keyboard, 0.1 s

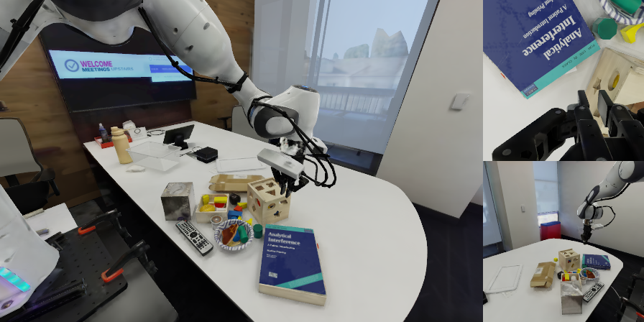R 150 378 534, -3 99 10, -69 -9 72, 16. Camera 592, 0 43 90, 100 1 0

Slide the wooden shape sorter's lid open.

> a4 w8 e1 x1
